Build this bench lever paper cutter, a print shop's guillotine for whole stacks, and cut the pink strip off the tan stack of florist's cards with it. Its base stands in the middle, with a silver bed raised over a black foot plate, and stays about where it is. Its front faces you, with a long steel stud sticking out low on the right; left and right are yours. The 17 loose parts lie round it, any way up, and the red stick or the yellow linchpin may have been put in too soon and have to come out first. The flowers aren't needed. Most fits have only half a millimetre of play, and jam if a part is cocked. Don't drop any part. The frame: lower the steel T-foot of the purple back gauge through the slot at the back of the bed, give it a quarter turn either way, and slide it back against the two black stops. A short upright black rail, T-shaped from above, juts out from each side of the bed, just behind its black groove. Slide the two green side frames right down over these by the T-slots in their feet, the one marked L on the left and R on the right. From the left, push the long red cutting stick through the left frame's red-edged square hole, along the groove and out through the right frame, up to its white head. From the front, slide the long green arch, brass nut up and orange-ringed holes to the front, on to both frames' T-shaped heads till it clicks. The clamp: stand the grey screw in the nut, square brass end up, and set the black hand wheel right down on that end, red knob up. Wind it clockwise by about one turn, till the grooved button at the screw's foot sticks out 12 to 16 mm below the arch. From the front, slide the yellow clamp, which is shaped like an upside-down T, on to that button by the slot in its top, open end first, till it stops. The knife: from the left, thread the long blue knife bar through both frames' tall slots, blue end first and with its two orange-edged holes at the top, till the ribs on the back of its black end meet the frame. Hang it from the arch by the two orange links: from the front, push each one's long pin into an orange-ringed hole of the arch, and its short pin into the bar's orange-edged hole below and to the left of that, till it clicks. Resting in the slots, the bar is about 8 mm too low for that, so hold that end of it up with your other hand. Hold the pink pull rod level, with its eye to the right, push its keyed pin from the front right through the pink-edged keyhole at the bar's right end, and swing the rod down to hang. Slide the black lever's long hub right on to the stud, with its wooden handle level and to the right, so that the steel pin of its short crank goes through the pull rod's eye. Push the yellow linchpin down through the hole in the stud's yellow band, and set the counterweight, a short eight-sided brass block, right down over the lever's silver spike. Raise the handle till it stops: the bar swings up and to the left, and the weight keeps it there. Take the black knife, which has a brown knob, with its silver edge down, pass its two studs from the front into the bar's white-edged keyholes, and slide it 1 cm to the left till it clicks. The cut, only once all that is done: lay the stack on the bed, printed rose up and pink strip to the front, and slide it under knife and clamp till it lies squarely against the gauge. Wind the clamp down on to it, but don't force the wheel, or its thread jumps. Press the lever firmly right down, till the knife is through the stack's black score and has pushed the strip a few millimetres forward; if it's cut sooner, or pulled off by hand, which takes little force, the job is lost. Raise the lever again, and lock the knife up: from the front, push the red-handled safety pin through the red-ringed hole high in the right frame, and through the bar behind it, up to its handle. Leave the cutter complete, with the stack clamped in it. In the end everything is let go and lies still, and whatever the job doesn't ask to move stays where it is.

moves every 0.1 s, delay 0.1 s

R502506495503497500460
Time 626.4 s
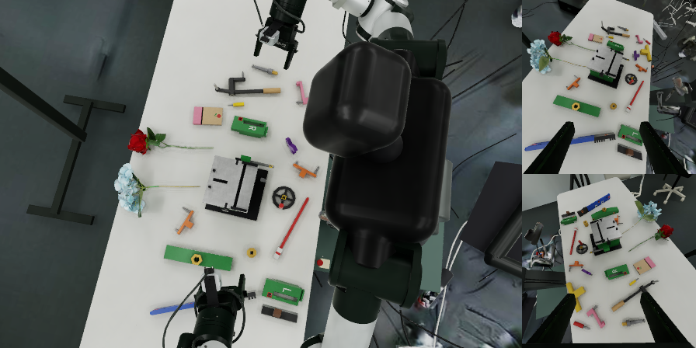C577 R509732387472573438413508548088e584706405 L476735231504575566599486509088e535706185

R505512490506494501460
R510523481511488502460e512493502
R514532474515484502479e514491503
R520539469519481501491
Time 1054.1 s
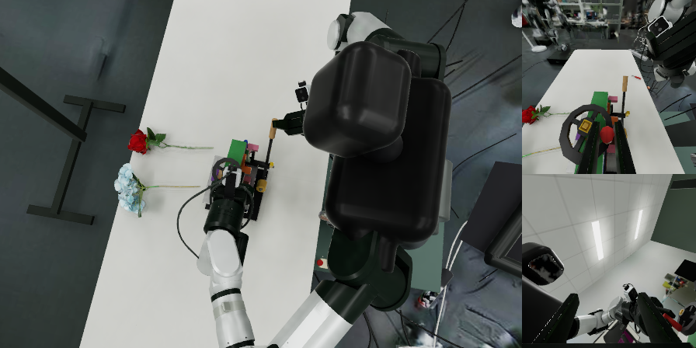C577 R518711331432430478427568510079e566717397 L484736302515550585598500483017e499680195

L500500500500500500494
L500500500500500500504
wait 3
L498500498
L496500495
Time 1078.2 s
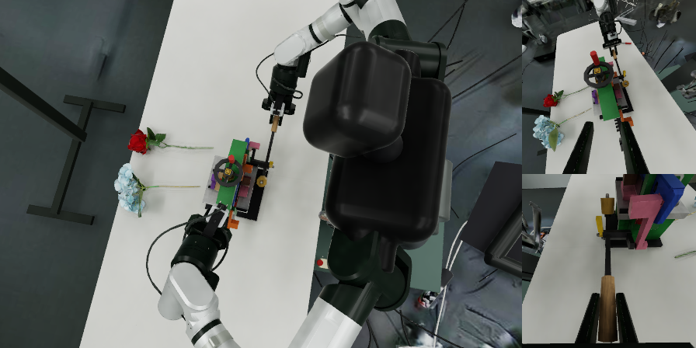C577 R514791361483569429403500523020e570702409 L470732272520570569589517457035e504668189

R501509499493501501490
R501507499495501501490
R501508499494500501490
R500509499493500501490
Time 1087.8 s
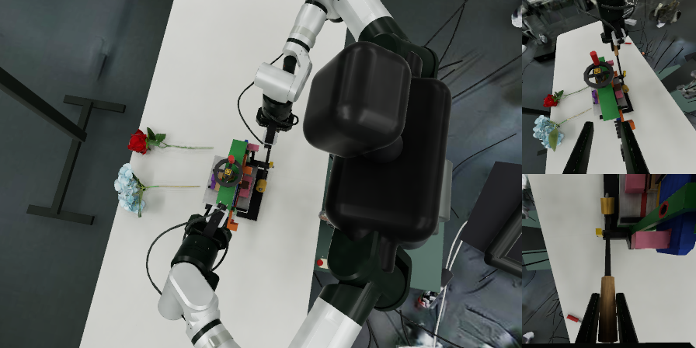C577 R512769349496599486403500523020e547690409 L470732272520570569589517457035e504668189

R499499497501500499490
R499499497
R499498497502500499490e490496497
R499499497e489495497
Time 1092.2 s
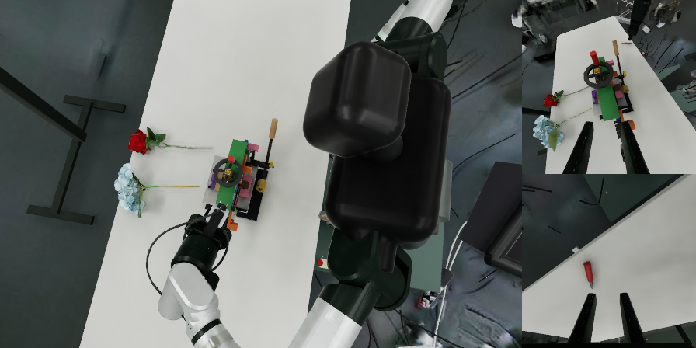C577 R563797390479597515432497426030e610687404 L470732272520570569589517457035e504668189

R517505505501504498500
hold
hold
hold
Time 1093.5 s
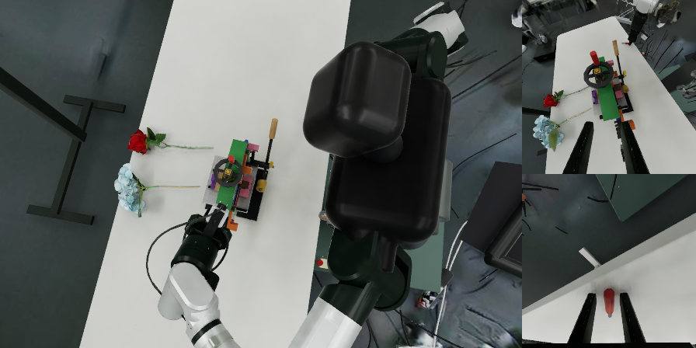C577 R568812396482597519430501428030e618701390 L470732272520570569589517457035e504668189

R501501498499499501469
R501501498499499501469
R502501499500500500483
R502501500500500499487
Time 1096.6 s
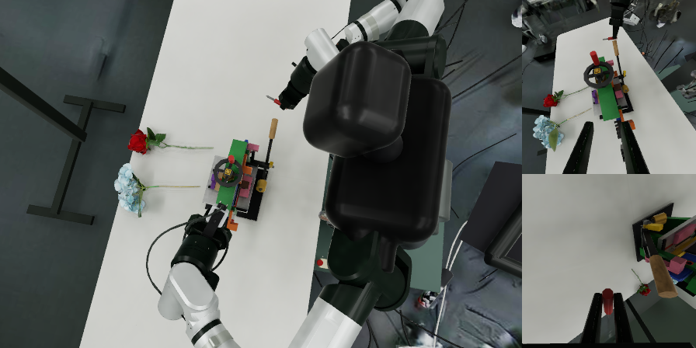C577 R517766367458588476451456424013e600694407 L470732272520570569589517457035e504668189

R461467472492491511490
R474477465492490507490
R484485460492489504490
R500499451494487499490
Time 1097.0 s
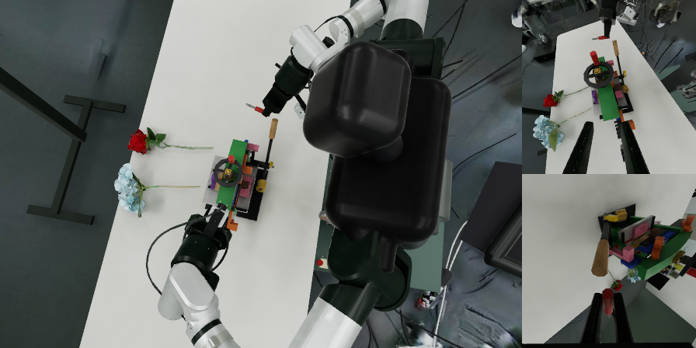C577 R504754354452578460468442425013e590695410 L470732272520570569589517457035e504668189

R510509446496485496490
R516515444499485496490
R517518447501487496490
R511521454504494499490
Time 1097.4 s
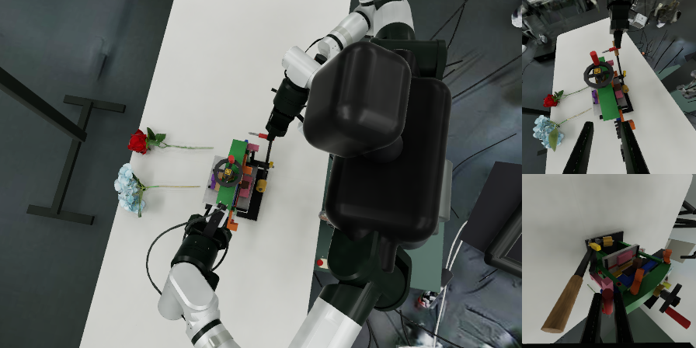C577 R509759334465579450479442421013e581706406 L470732272520570569589517457035e504668189

R502523463507500503490
R499517474506502503490e495528473
R498511484505503502490e496518481
R498505493503502502490
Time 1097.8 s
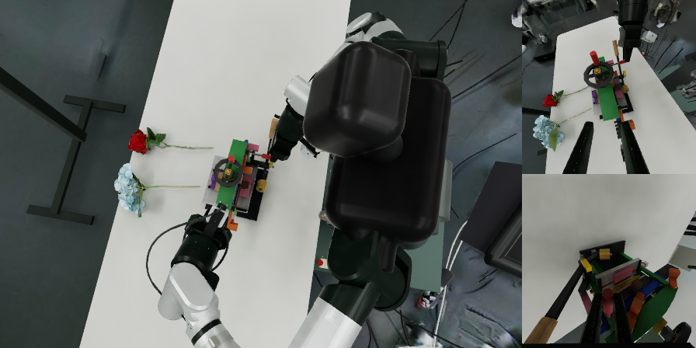C577 R510767322464583458481449416013e578719395 L470732272520570569589517457035e504668189

R500501495
hold
hold
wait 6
R501500500
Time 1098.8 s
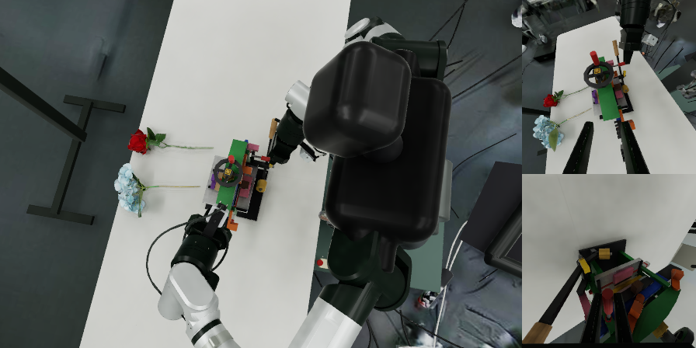C577 R510768321462583459481450416013e578721393 L470732272520570569589517457035e504668189

R501500501500500499490
R500500501
R498500502
R497500502
R496499502
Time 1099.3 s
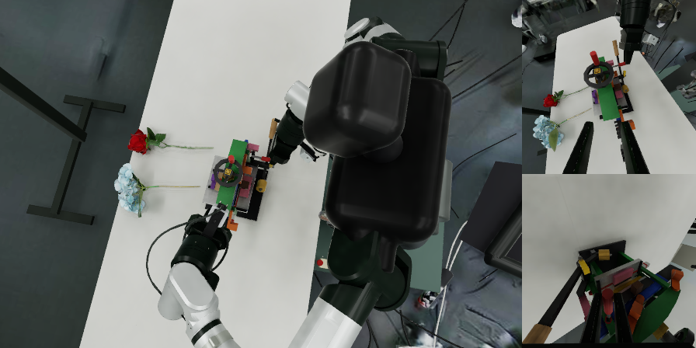C577 R510768321463583459480450416013e577721393 L470732272520570569589517457035e504668189

R496499502
R496500502
R496500502
R496499502
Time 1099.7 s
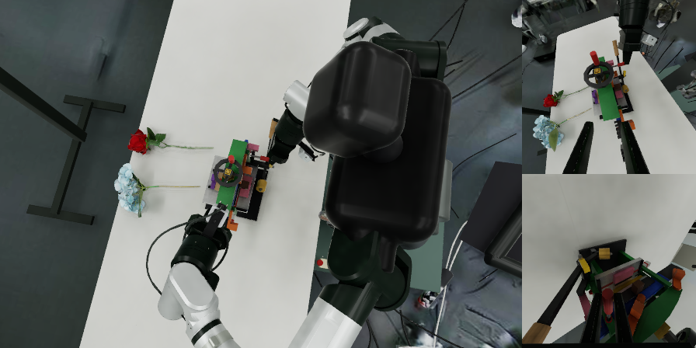C577 R509768321463584459480450416013e576720393 L470732272520570569589517457035e504668189

R496499502
R496499502
R496499501
R496499501
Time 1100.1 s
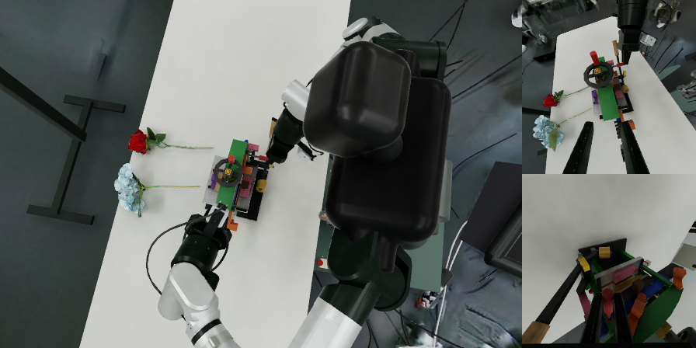C577 R508768321463584459480450416013e576720393 L470732272520570569589517457035e504668189

R496499501
R496499502
R496499502
R496500502
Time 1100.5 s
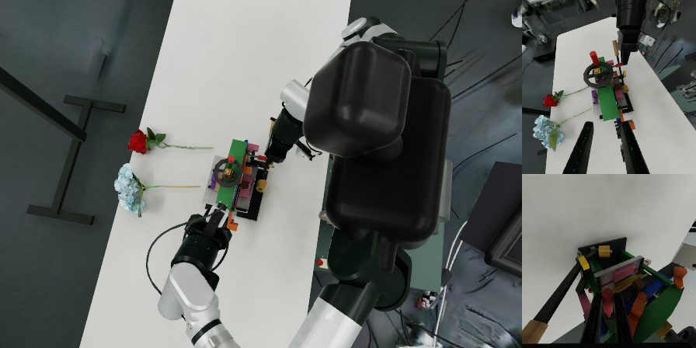C577 R507768322463584459480450416013e575720394 L470732272520570569589517457035e504668189

R495500502
R495499502
R495499502
R495499502
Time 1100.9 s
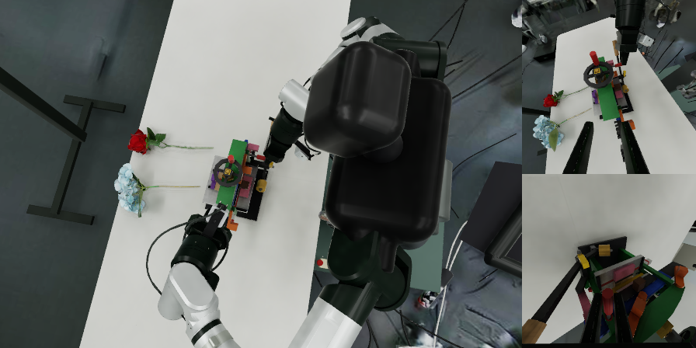C577 R506768322463584459480450416013e574720394 L470732272520570569589517457035e504668189

R495499501
R496499501
R497499501
R496499501
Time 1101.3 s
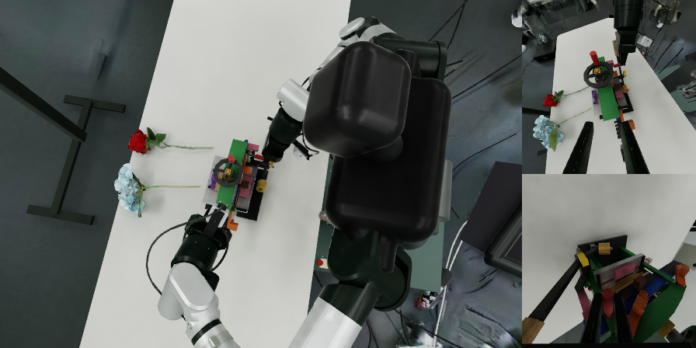C577 R505768322463584459480450416013e573720394 L470732272520570569589517457035e504668189

R495499502
R496499502
R496499501
R496499501
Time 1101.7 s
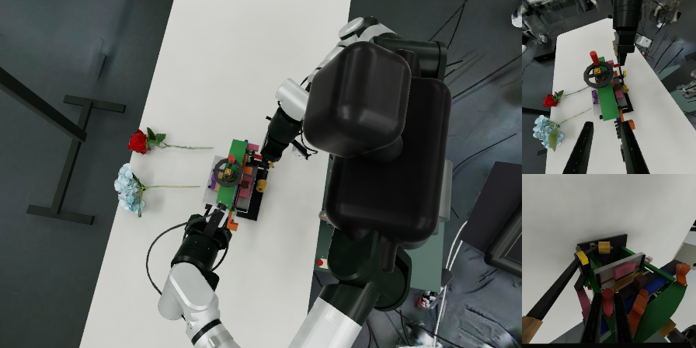C577 R504768322463584459480450416013e572720394 L470732272520570569589517457035e504668189

R495499502
R496499502
R496499501
R496499501
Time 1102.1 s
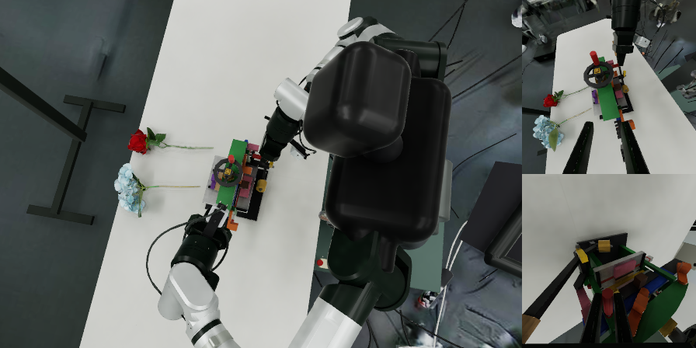C577 R503768323463584459480450416013e572720394 L470732272520570569589517457035e504668189

R496499501
R496499501
R496499501
R496499501
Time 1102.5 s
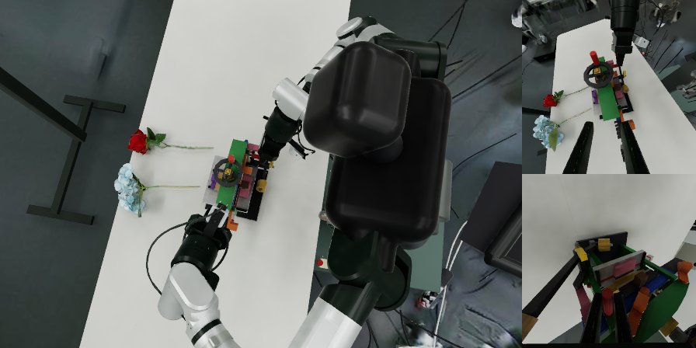C577 R502768323463584459480450416013e571720394 L470732272520570569589517457035e504668189

R496499501
R496499501
R496499501
R496499501
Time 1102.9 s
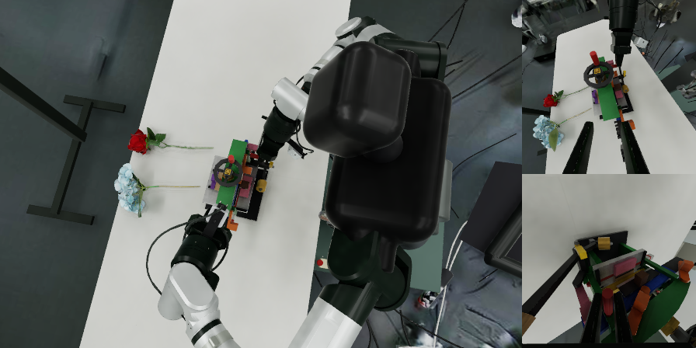C577 R501768323463584459480450416013e570720394 L470732272520570569589517457035e504668189

R496499502
R496499502
R495499501
R496499501
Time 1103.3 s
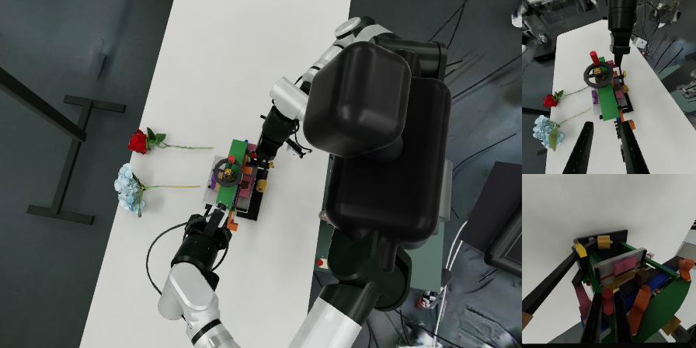C577 R500768323463584459480450416013e569720394 L470732272520570569589517457035e504668189

R497500501
R500500500
hold
hold
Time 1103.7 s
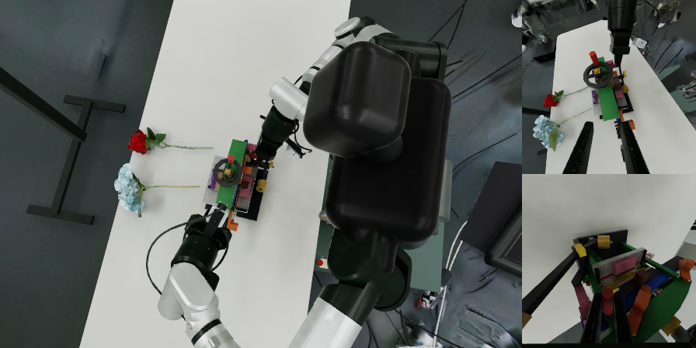C577 R500768323463584459480450416013e569720394 L470732272520570569589517457035e504668189

hold
R499500500500500500514
R499500500500500500512
R500500500500500500509
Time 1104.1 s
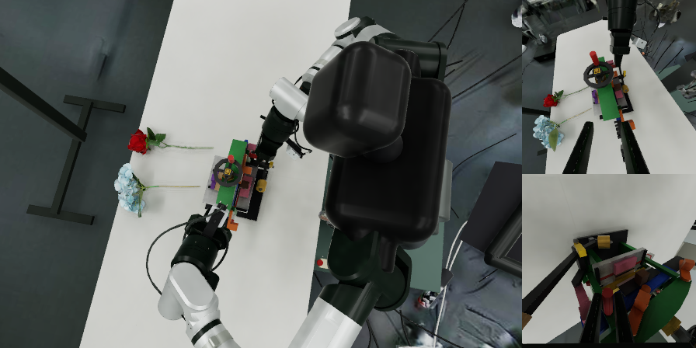C577 R500768323463584459480450416019e569720394 L470732272520570569589517457035e504668189

hold
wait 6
R504493503
R509487505
R511487506494506497475
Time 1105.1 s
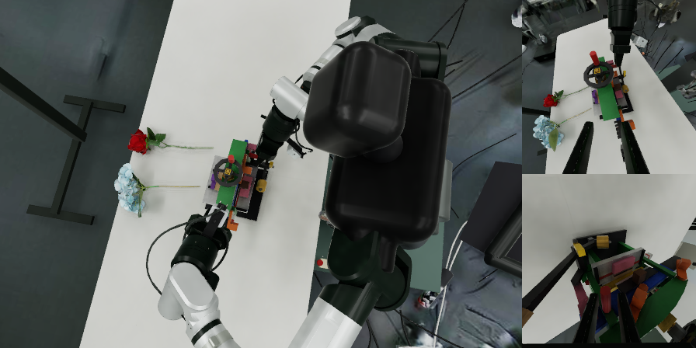C577 R501766323463583459480450416024e570720394 L470732272520570569589517457035e504668189

R511489504489512495475
R508493502484517493488
R506495499480519492500
R505496498479521491500
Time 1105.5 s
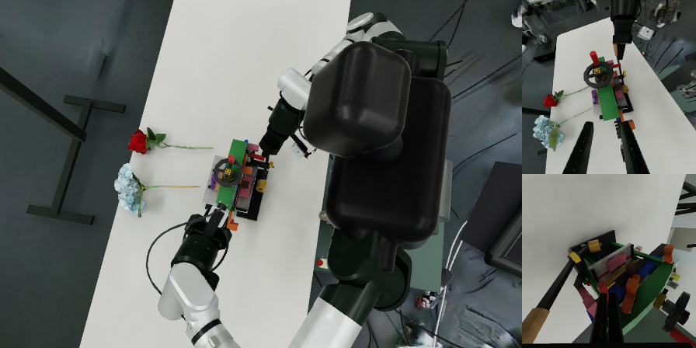C577 R504762324460577450462437432000e578719395 L470732272520570569589517457035e504668189

R505497498480521491500
R505497498480521491500
R505496498479521491500e530500489
R505496498479521491500e530500486
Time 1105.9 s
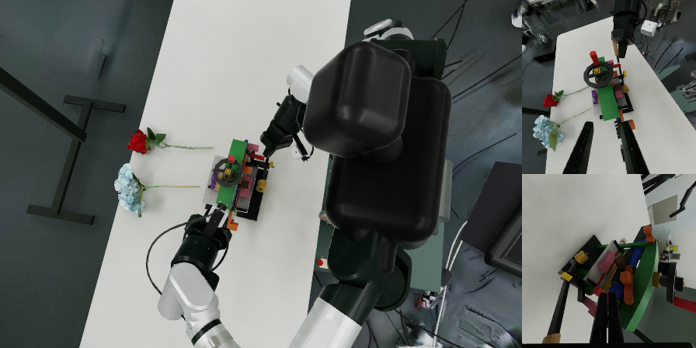C577 R505759323453566442439428468000e591720391 L470732272520570569589517457035e504668189

R505497498479521491500
R505497497479521491500
R505497498479521491500
R505497498479521491500
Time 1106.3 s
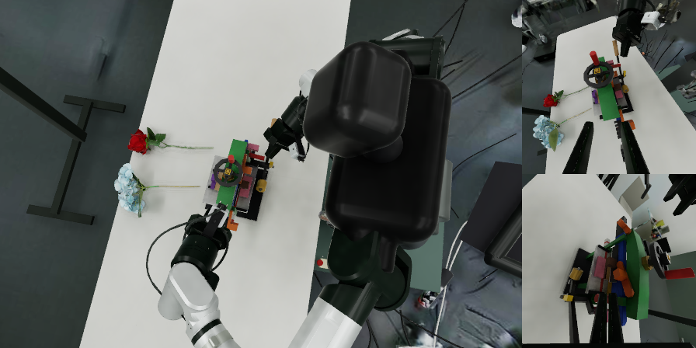C577 R506757321442554439427432510000e603720383 L470732272520570569589517457035e504668189

R505497498479521491500
R504507498479521491500
R504517498480521491500
R505527497483517492500
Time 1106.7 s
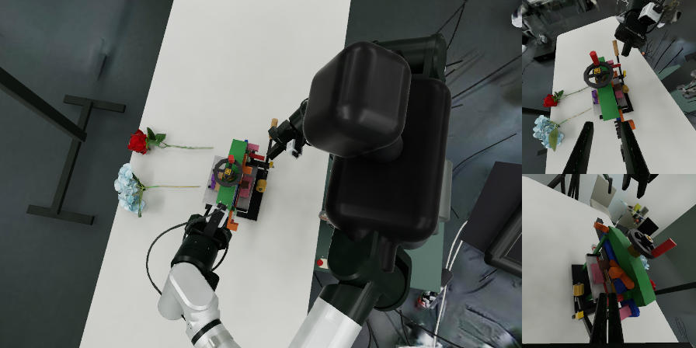C577 R507757321429543444430450550000e613720372 L470732272520570569589517457035e504668189

R505530497485514494500e503499495
R504525498491509495500e498500503
R504519498495505496500
R501508499497502499500
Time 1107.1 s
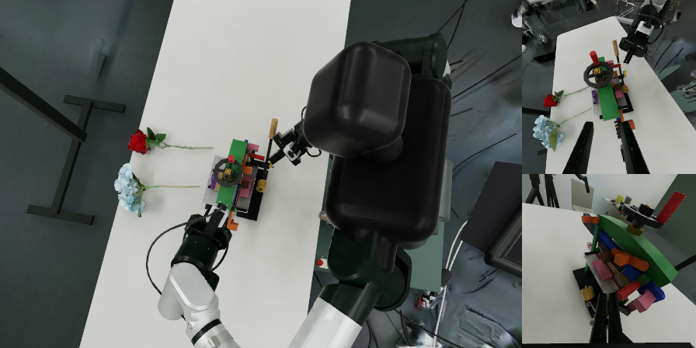C577 R509767320423539450438467571000e615720368 L470732272520570569589517457035e504668189

R501504499
hold
hold
hold
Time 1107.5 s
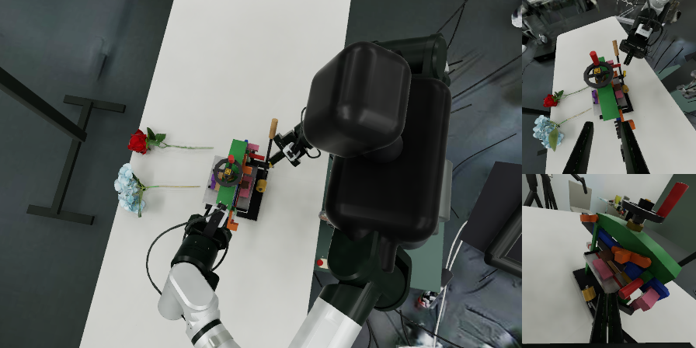C577 R509769320422539450438468572000e614720369 L470732272520570569589517457035e504668189

R499501500
R498500501
R498500501
R497500501
R497501501
R497500501
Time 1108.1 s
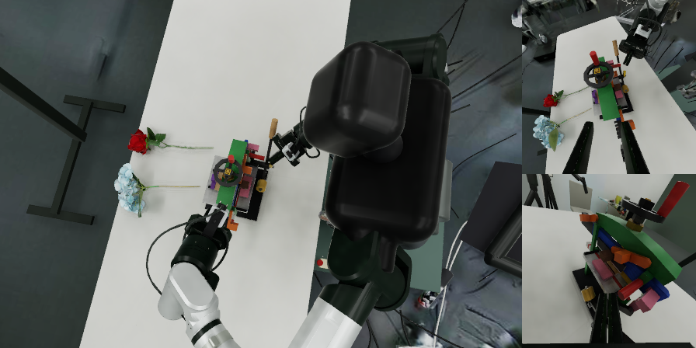C577 R508769320423539450438468571000e614720369 L470732272520570569589517457035e504668189

R497500501
R497500501
R497500501
R497500501
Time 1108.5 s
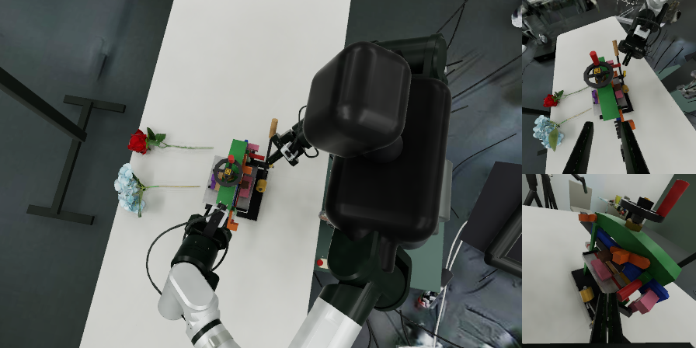C577 R507769320422539450438468571000e613721369 L470732272520570569589517457035e504668189

R496500501
R496500501
R497500501
R498500501
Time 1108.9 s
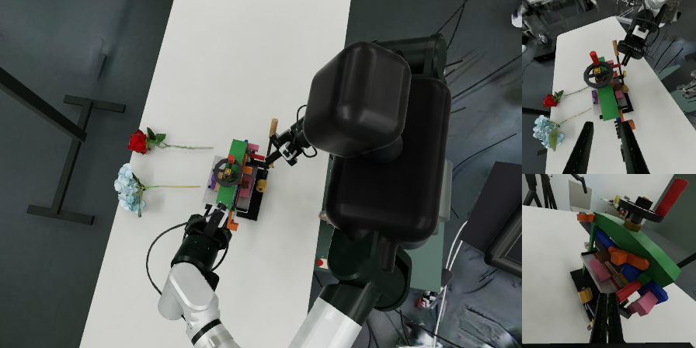C577 R506769320422539450438468571000e612722369 L470732272520570569589517457035e504668189

R497501501
R497501501
R496500501
R496499502
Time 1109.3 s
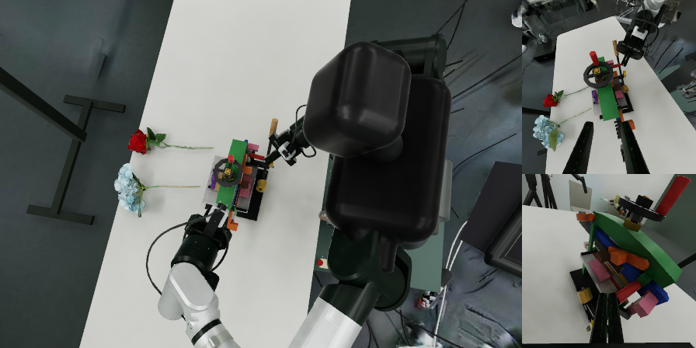C577 R505769320423539450437468571000e612722369 L470732272520570569589517457035e504668189

R495499502
R495499503
R495499503
R500500500500500500500
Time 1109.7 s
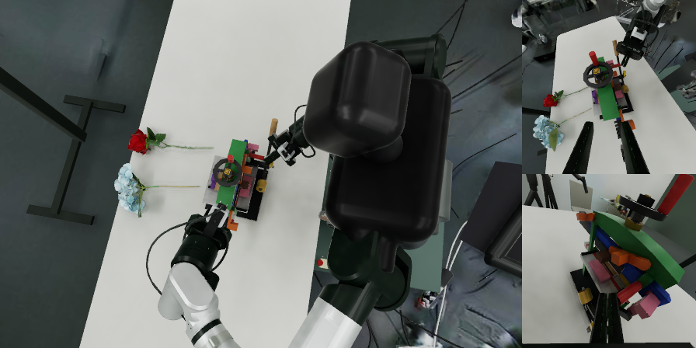C577 R505769320423539449437469571000e611722368 L470732272520570569589517457035e504668189

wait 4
R504499501
R508498501501502501500
R510499499
R511501497
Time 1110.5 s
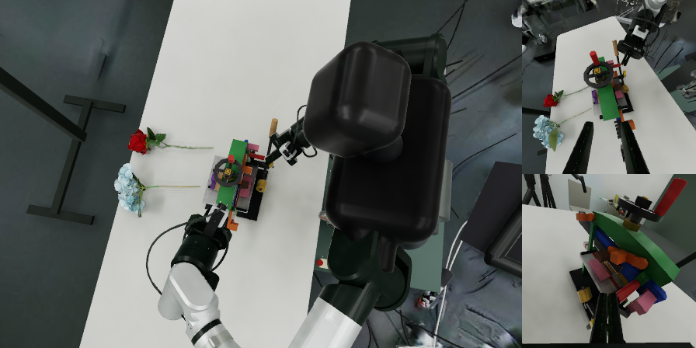C577 R507769321422539451438467572000e613721368 L470732272520570569589517457035e504668189

R506500498
R503501498
R501500498
R502501499
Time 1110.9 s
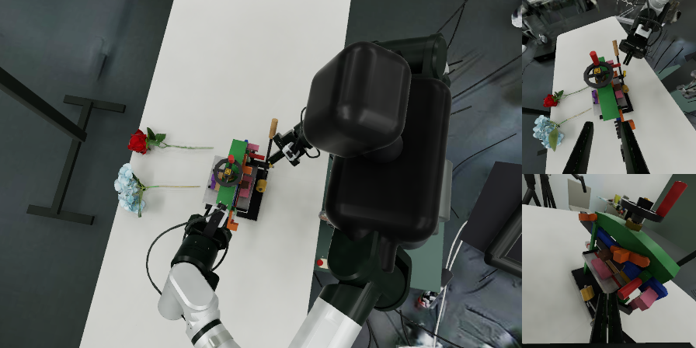C577 R508769320422539451439467572000e614720368 L470732272520570569589517457035e504668189

R502501499
R501501499
R501501498
R501501498
R501501499
R501501499
R501501498
R501501498
R501501499
R501501499
R501501498
R501501498
R502501499
R502501499
R501501499
R501501498
R501501498
R501501499
hold
R501501498
R501501498
R505497503
R509493508
R515486518500500500540
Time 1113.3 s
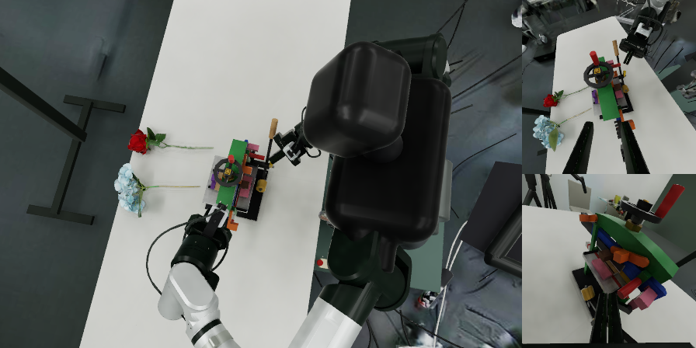C577 R509768321422539451439468572000e615718370 L470732272520570569589517457035e504668189

R519482524500500500540
R520483524501499500540
R519485521501498499529
R515490513501498499516
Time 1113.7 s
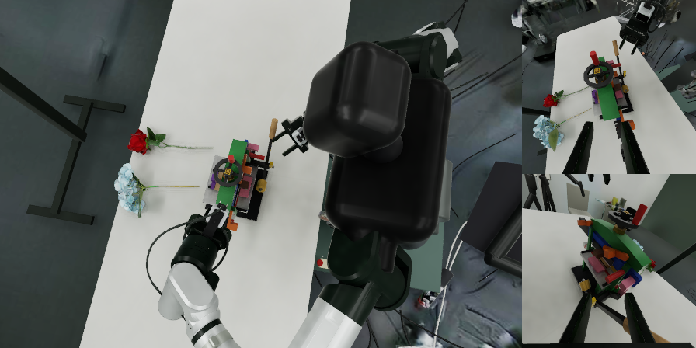C577 R515760330421537452440467573048e617709383 L470732272520570569589517457035e504668189

R511494508501499499506
R506497503
R503500500
R502501499
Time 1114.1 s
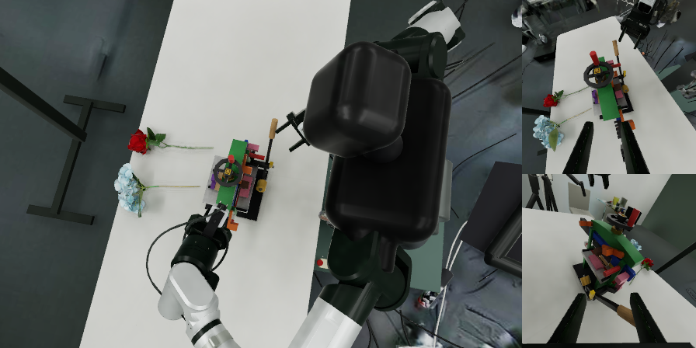C577 R518757334421538451439467572059e616701392 L470732272520570569589517457035e504668189

hold
hold
hold
hold
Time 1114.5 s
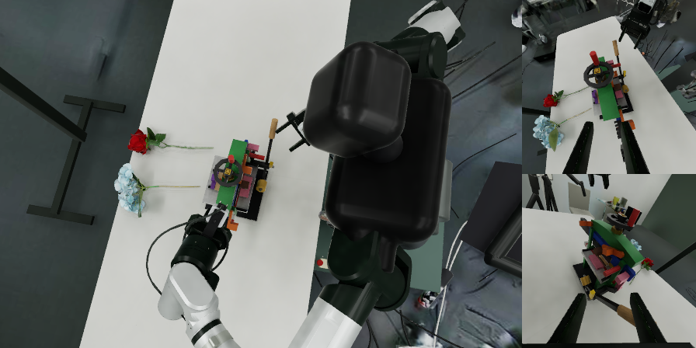C577 R518757334422538451439467572059e616701392 L470732272520570569589517457035e504668189

hold
hold
hold
hold
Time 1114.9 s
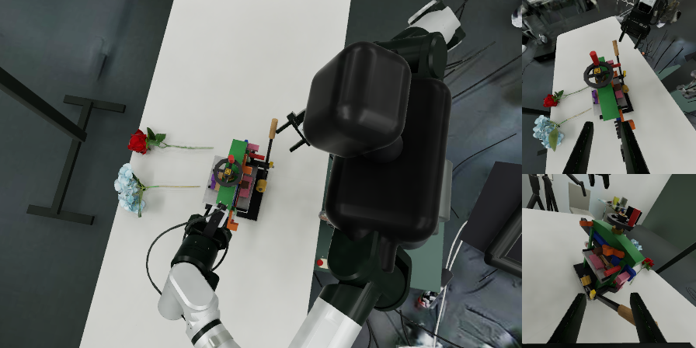C577 R519758333422538451439467572059e616701392 L470732272520570569589517457035e504668189

hold
hold
hold
hold
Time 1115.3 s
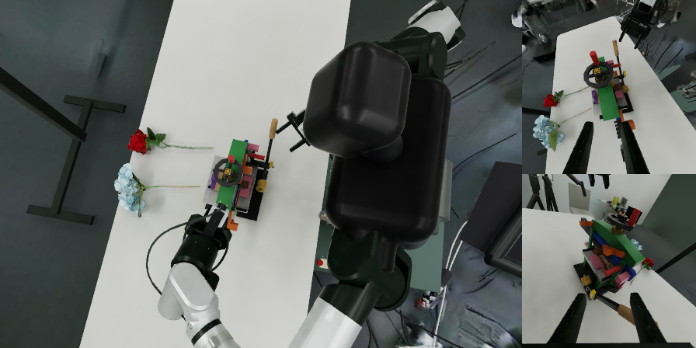C577 R519758333422539451439467572059e616701392 L470732272520570569589517457035e504668189

done
